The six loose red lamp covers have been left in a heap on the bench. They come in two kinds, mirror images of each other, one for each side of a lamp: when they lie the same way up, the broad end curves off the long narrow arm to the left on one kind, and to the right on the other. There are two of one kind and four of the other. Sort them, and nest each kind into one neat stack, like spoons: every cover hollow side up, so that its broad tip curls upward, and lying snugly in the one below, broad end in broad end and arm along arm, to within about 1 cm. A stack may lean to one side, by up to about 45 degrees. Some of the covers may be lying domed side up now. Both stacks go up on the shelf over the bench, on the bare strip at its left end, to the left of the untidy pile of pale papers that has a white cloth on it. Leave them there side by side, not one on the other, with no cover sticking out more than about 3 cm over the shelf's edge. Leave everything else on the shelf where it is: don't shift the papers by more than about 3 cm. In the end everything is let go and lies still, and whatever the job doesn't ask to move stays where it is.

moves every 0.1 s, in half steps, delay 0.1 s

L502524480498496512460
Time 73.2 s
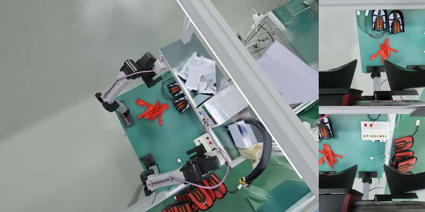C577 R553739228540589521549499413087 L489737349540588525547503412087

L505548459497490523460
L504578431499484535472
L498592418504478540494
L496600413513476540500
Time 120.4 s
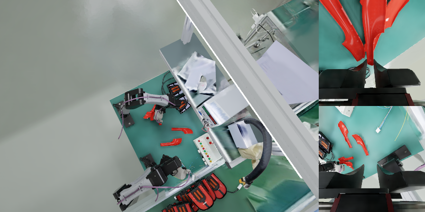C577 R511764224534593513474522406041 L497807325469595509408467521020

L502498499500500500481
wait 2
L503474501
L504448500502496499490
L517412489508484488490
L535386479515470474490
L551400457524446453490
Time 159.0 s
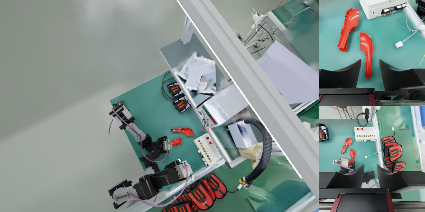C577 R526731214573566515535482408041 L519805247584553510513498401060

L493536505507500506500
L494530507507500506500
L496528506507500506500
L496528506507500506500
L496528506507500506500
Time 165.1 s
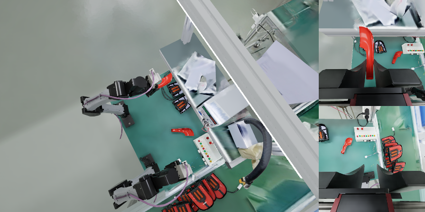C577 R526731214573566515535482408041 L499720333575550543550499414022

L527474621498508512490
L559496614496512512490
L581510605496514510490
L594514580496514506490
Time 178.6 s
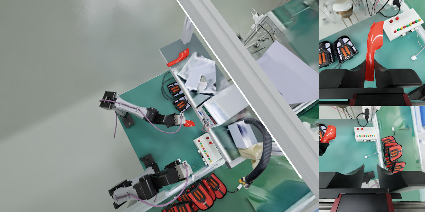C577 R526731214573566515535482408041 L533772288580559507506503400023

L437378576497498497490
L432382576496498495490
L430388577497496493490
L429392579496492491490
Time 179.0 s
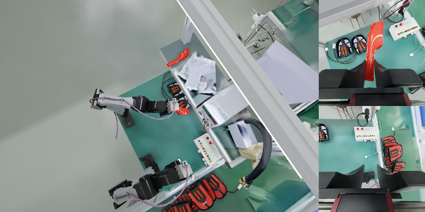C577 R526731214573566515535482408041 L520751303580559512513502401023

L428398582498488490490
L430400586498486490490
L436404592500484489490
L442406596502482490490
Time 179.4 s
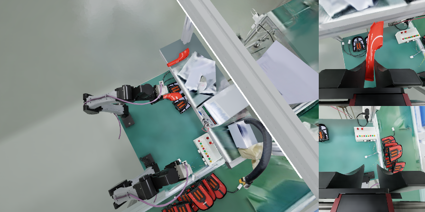C577 R526731214573566515535482408041 L506733321580555523527501404023

L454416604506482493490
L466426612507480497490
L482450627508484503490
L489472639504486509490
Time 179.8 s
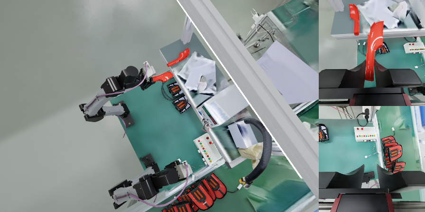C577 R526731214573566515535482408041 L493714341577547542547503412023

L493498648500492515490
L493508650500498515490
L518520646497504514490
L540520637499508509490
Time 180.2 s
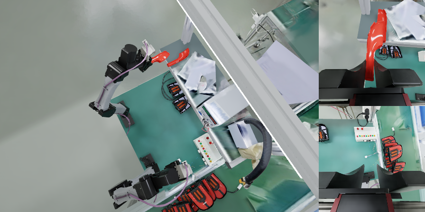C577 R526731214573566515535482408041 L490712368566552553559507420023

L574526610496510506490
L595532588495508504490
L597528566496506502490
L593524552
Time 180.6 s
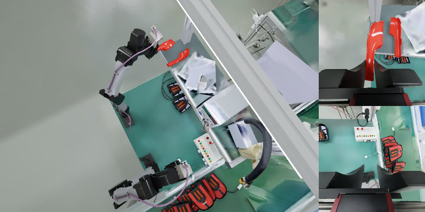C577 R526731214573566515535482408041 L500714386565555552557509419023

L576520542
L565522536
L542524523
L526526515494500500490
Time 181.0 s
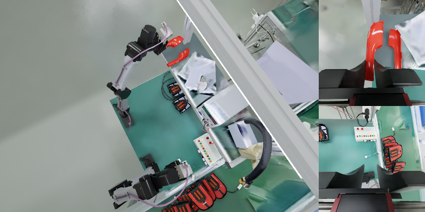C577 R526731214573566515535482408041 L511714392566554552556511418023

L515524511494500500490
L515524509494502500490
L515524509494502500490
L515524509494502500490
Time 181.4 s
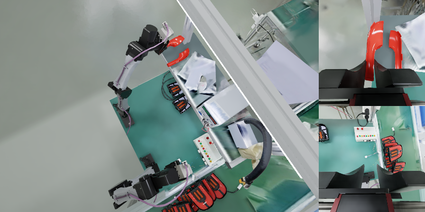C577 R526731214573566515535482408041 L511714392566554553557510419023

L514524507494502500490
L511526506493502503490
L510522502494502502490
L506514500
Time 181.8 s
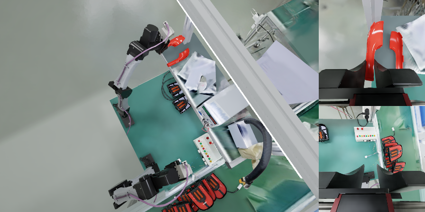C577 R526731214573566515535482408041 L513716393566554552557509419023

L500504496
L500494496
L498490496
L498490496
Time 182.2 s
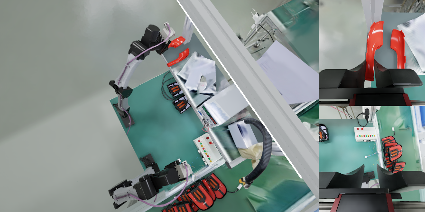C577 R526731214573566515535482408041 L513719394565556551557508418023

L498490496
L498490496
L498490496
L497490497
L497490497
L497492497
L497492497
L497492497
L497494497
L497496499
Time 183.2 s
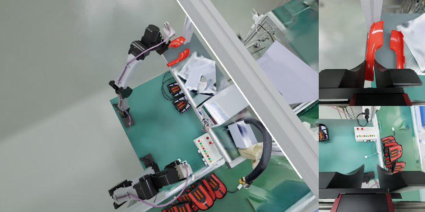C577 R526731214573566515535482408041 L513718393566555551556508418023

L497496499
hold
L500506500
L500516500499500498490
L502524499
L502532499
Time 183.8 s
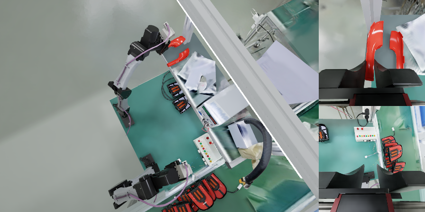C577 R526731214573566515535482408041 L513718393567554552557509418023

L503532501
L503532501
L503522501
L502514499
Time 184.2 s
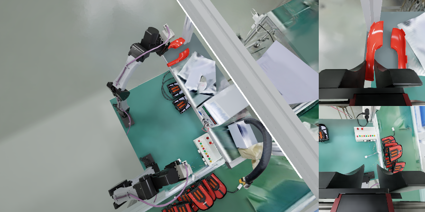C577 R526731214573566515535482408041 L513721393566554552557509418023

L502510499
L503510501
L503512501
L503512501
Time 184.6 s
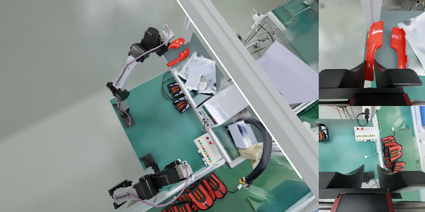C577 R526731214573566515535482408041 L513721393566554552557509418023

L503510501
L502506499
L503504501
L501504502
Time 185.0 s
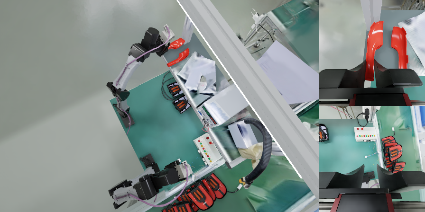C577 R526731214573566515535482408041 L513722393566555551557508418023

hold
hold
L501502502498498501534
L501502502498498501534
L501502502500498500527
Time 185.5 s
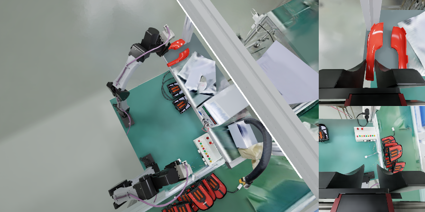C577 R526731214573566515535482408041 L514722393566555551557507418041

hold
L488486498
L475472493
L445456477
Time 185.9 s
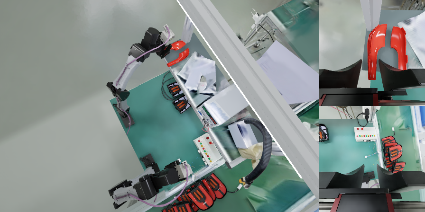C577 R526731214573566515535482408041 L513722392566555550557507418056

L423452467
L405462459
L403462449506504500500
L419478451503506501500
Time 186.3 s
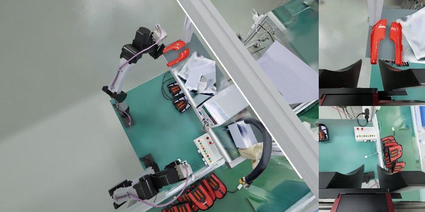C577 R526731214573566515535482408041 L501715387566555552559506419056

L434494461502506504500
L464510480498506505500
L484518494496506506500
L496518500497504503500
